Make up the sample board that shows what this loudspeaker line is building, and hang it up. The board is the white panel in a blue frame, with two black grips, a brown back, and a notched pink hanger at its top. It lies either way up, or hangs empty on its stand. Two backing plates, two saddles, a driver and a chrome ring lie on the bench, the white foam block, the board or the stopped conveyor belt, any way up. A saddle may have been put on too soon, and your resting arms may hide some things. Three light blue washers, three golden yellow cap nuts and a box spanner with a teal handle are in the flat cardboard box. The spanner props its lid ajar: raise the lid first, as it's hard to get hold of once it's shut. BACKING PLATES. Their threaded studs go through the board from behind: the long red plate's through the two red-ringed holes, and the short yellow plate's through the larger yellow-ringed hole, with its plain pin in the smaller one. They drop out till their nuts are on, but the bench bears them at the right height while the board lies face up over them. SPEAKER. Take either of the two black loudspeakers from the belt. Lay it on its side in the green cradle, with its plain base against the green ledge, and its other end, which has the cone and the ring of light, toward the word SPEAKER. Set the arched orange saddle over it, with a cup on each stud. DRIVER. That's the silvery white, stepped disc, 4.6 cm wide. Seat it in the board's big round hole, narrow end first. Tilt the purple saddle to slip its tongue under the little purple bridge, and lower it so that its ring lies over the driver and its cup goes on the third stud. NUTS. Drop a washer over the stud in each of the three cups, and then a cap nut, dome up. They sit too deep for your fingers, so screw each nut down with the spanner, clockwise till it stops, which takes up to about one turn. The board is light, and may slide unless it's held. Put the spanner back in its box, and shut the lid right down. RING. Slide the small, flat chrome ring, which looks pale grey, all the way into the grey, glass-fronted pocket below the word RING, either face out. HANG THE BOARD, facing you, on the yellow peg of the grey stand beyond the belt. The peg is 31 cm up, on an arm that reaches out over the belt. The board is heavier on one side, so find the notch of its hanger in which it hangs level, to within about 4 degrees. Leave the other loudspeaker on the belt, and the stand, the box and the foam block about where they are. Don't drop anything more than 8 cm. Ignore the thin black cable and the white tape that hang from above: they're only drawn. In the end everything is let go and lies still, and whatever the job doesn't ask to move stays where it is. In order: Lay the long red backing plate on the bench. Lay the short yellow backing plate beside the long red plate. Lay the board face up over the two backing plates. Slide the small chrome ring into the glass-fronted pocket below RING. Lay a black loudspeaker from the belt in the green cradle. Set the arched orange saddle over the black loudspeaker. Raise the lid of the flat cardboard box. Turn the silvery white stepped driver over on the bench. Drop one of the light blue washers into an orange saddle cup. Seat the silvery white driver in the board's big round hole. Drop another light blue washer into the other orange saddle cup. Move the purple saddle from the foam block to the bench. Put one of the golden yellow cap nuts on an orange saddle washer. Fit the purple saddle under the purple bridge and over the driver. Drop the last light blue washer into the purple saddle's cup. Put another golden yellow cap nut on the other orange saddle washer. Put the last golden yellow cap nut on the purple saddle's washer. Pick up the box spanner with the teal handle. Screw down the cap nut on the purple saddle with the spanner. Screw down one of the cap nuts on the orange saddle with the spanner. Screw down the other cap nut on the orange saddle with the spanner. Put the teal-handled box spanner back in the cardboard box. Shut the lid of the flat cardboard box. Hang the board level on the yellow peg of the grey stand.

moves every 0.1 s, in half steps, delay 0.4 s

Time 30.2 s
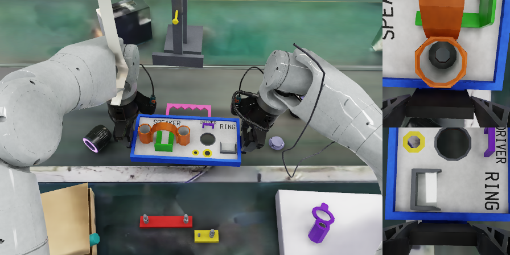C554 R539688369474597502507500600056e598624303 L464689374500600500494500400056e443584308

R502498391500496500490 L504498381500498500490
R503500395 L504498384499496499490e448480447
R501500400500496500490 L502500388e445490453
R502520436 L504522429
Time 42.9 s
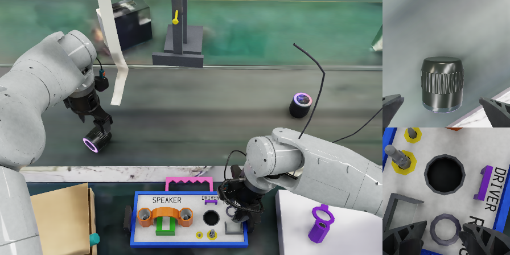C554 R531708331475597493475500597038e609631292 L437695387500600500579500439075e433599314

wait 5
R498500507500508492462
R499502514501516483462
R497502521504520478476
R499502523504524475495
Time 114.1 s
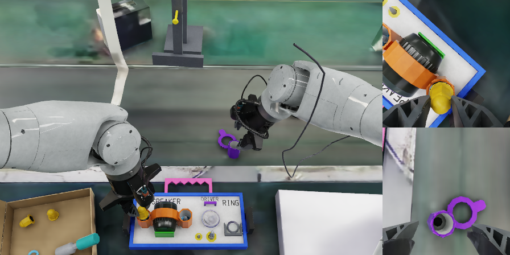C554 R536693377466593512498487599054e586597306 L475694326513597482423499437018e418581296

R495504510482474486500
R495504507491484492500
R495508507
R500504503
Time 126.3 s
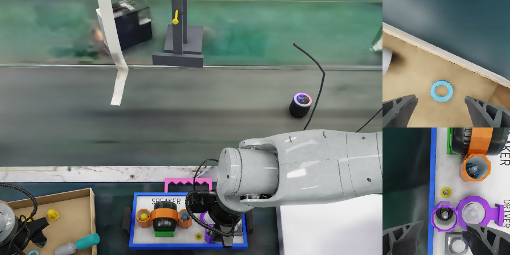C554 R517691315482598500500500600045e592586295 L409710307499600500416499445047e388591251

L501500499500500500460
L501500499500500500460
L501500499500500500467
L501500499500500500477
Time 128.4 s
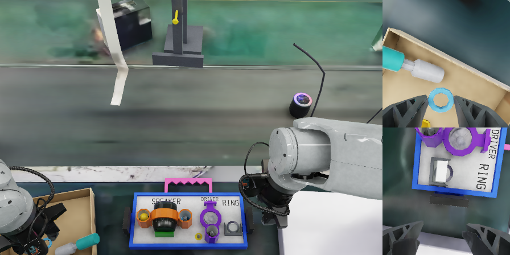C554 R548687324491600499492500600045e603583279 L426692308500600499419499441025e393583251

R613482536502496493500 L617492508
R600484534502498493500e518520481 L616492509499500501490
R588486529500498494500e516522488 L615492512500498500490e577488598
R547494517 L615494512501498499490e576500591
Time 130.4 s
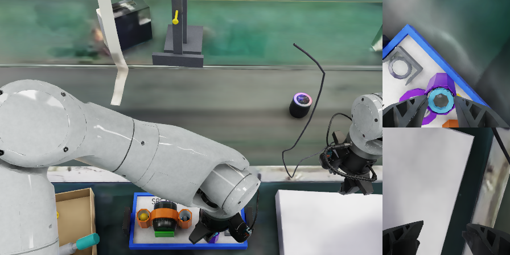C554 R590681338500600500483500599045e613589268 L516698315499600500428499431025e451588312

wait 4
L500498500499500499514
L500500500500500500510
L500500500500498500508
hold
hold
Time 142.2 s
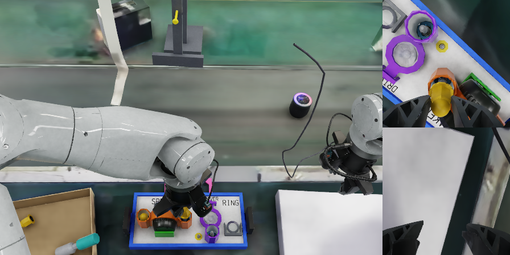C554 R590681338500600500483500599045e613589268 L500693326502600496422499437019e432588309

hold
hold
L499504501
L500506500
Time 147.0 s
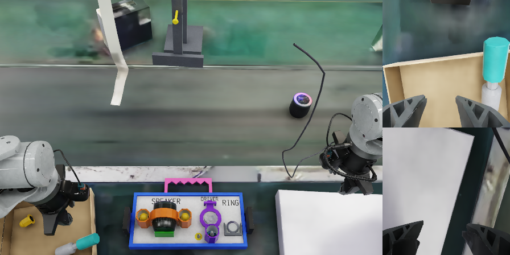C554 R590681338500600500483500599045e613589268 L431694325506600506505506400029e382616258

L404514497495464491500
L445508498497478497500
L482504498499492499500
hold
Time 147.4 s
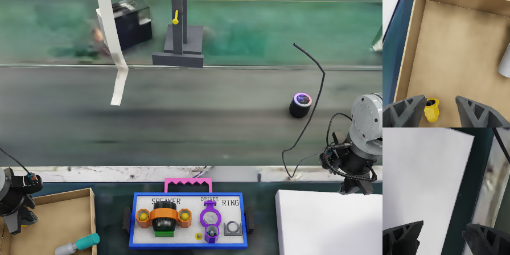C554 R590681338500600500483500599045e613589268 L409697326513599508539502408029e382639245

hold
hold
hold
L501534501
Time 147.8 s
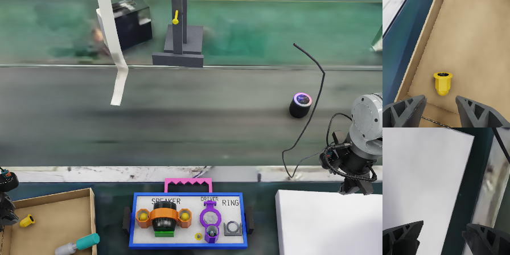C554 R590681338500600500483500599045e613589268 L399698326515599508550500413029e383640242

L504566502
L506572497
L506562497e494478508
L503534500e494476508
L496514493
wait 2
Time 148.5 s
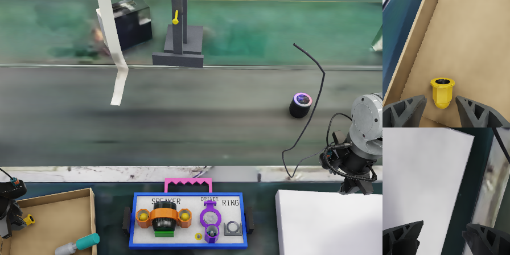C554 R590681338500600500483500599045e613589268 L400709327515598509550500414029e383640242

L500500500500500500472
L500500500500500500472
L500500500500500500480
L500500500500500500481
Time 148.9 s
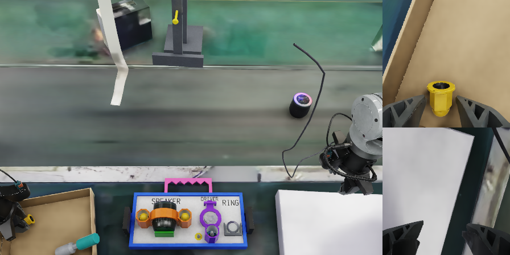C554 R590681338500600500483500599045e613589268 L400712327515599508550499413029e382638243

L500500500500500500481
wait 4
L500466500
L500432500
L528416502506516497490
L555420496507534493490
L586440488510552491490e497480497
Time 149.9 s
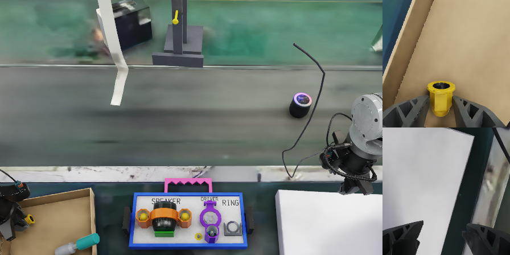C554 R590681338500600500483500599045e613589268 L400711326515599507550499413021e382638243

L601456485513560488490e496478498
L609472478515564487490
L609476478518564487490
L610480479519564486490
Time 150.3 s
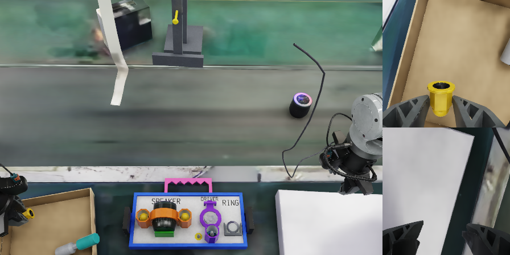C554 R590681338500600500483500599045e613589268 L408696325520598507535500406021e382637242

L612484478522564486490
L612488478525562486490
L612490475525562486490e495472518
L612492475526560485490e494468527
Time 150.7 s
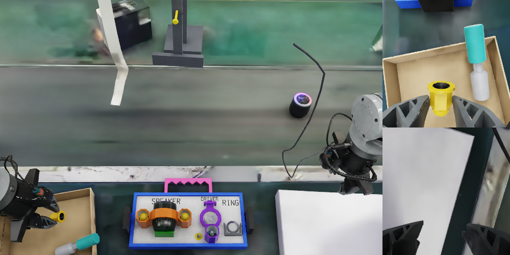C554 R590681338500600500483500599045e613589268 L430690321533594507491510401021e382635242

L609496472526560485490
L609498472529558485490
L611498471532558485490
L611498468533556486490
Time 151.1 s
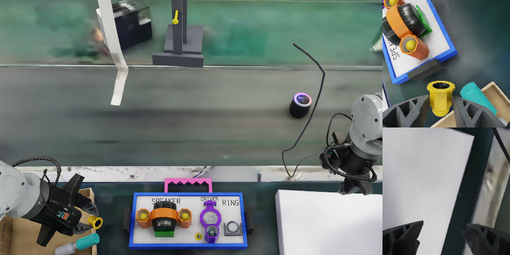C554 R590681338500600500483500599045e613589268 L452687318546589507452531418021e381632246

L611498468535554485490
L610498467536554484490
L608500465538554485490
L610500467538552485490
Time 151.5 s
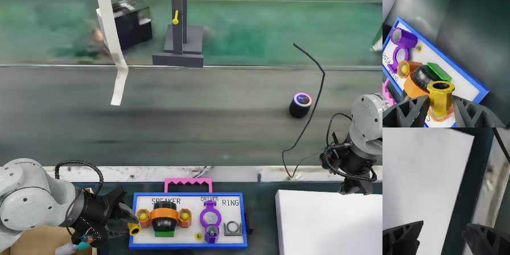C554 R590681338500600500483500599045e613589268 L474686314558581506429554454021e381625254

L609498469539550484490
L609498469543548483490
L609498469545546484490
L609500469546542483490
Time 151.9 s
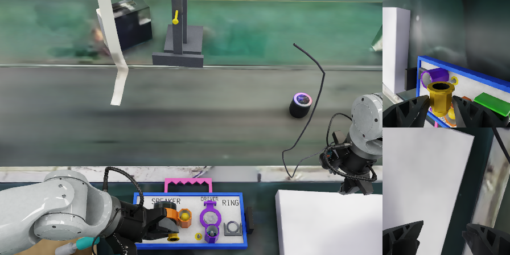C554 R590681338500600500483500599045e613589268 L497685310568573505427569500021e385616270

L609500472548542481490
L609504469548540481490
L611504474551538482490e625484592
L609510472551536482490e641478583
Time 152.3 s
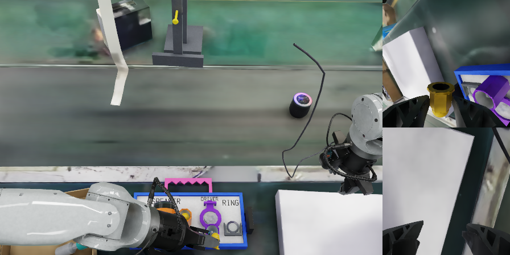C554 R590681338500600500483500599045e613589268 L519684305578563503443568546021e396611292

L605516476553534485490
L605522476555530483490
L609522475556530482490e660502535
L595526477548524484490e656492516
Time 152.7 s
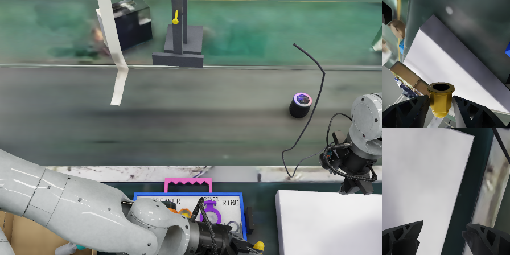C554 R590681338500600500483500599045e613589268 L542684300587550502470550581021e418611310

L580530485545520487490
L543522494524510494490
L513510496506502500490e529498496
Le511492498
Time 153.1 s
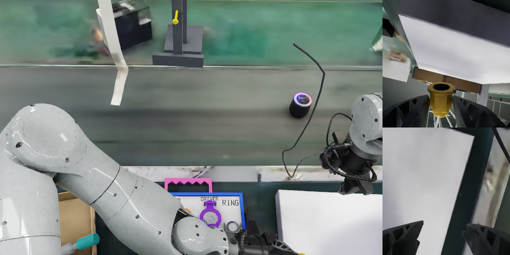C554 R590681338500600500483500599045e613589268 L563687295593538500494515599021e445611320

hold
hold
hold
L500524497
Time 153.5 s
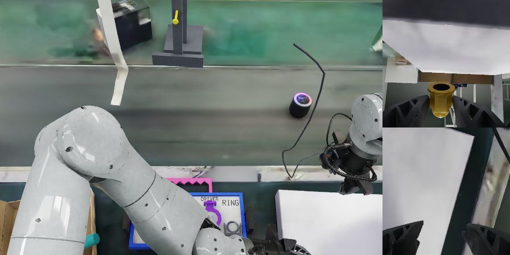C554 R590681338500600500483500599045e613589268 L571690294594535500500500600021e460611320

L500550497
L500550500e546514494
L500536503e549496491
L500518503
L500508506
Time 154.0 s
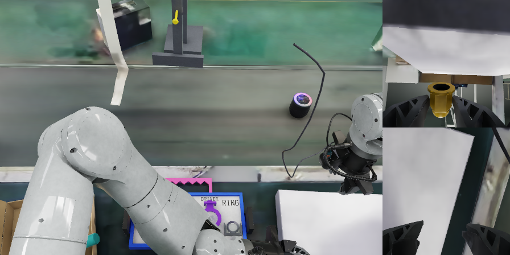C554 R590681338500600500483500599045e613589268 L571693293594534499501500600021e462612320

hold
hold
hold
hold
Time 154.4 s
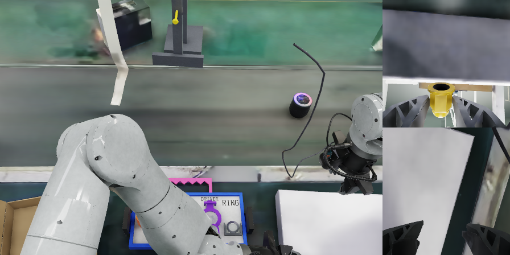C554 R590681338500600500483500599045e613589268 L571699293594535499500501600021e468613319

hold
hold
hold
L499500501501500499514
L499500501501500499513
L500500500500500500511
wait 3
L486482499
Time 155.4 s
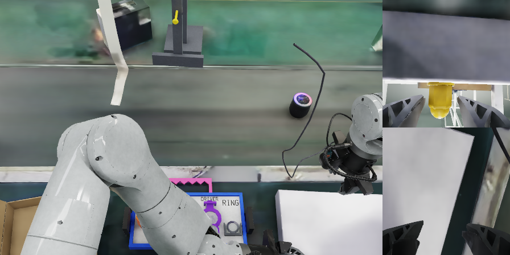C554 R590681338500600500483500599045e613589268 L571699294594534500500500600032e468613319

L472464498
L465456499
L463456498e482440489
L477472499e496458490
L490492498
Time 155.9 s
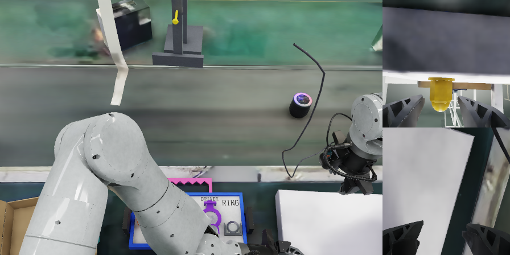C554 R590681338500600500483500599045e613589268 L569697294594534500500500600033e467611319

hold
hold
hold
hold
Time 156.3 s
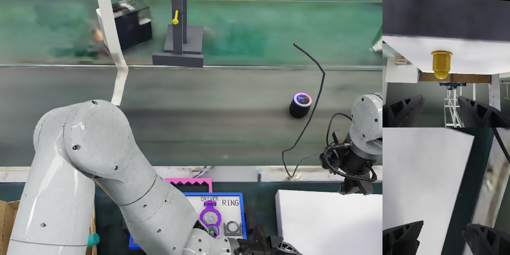C554 R590681338500600500483500599045e613589268 L564690294594534500500500600033e463603318

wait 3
R489504472498498510496 L469486514488496508540
R479508446495498518500 L442474528478492514540
R469510420494496527500 L420462545471486518530
R464510412495496531500 L408460547468482521510
R457510407497496535500 L399462552466480522500
R455508411497496535500 L398468551466478522500
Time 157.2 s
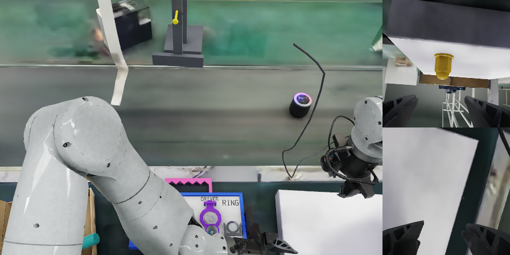C554 R588682334496600499483501599043e615592264 L560689295592538499498506600056e458600316

R460506410497496535500e474434432 L396474555467476524500
R472510402495498531500e464422441 L396480555469474525500
R481510413493498525500 L396482558470472524500
R480510424493498522500 L396484558470470524500
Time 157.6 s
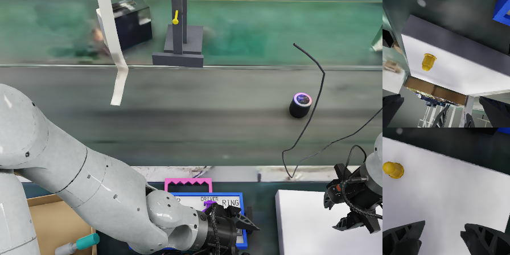C554 R581685316474596493479502598042e621601249 L541683304585552499483530594076e435587309

R487506461497500511500 L393486563473468524500
R495502486e492486497 L393488563474468525500e456486445
Re494490503 L393488560474466525500e465490451
L394488562477464526500
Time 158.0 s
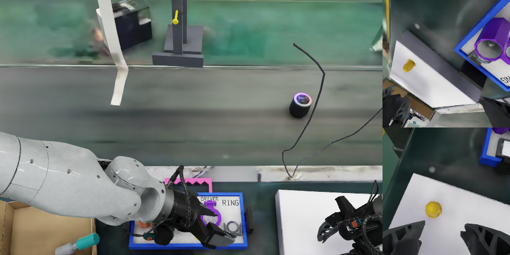C554 R574686298454588489476500597042e616590238 L519680313574567498460546579076e419579295

L393488560480464526500
L390490560480464526500
L389492559480462526500e508482482
L389492559483460526500e516482491
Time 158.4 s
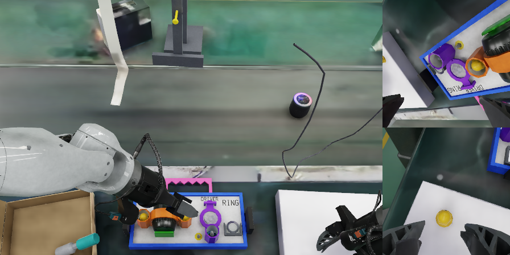C554 R573687295452587488476500597042e614588237 L498678324561579498435551557076e412575285

L390492558486460526500
L388492557486460526500
L386496556487460528500
L386500556487458528500
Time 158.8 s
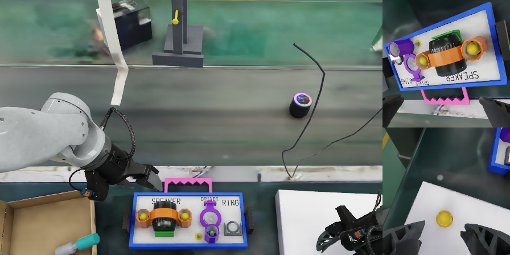C554 R573687295451587488476500597042e614588237 L476677334546589499415544529076e414571280

L386504553490458528500
L385508554493458528500
L385516552493458528500e533516543
L387522550493458528500e523526549
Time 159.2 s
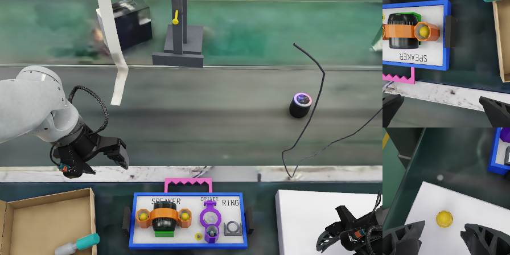C554 R573687295451587488476500597042e614588237 L455675345529596500404529498076e422567282

L403524544496464522500
L414524539499468520500
L449516521499482511500
L480506507500496506500e493508507
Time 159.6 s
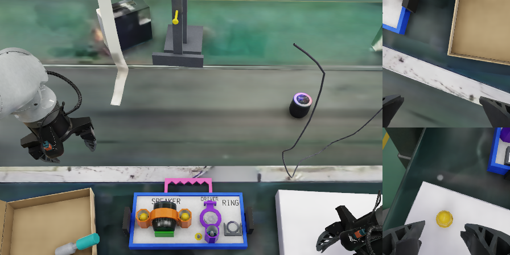C554 R573687295451587488476500597042e614588237 L433678355511599500406510467076e431567290

Le487502498
hold
hold
hold
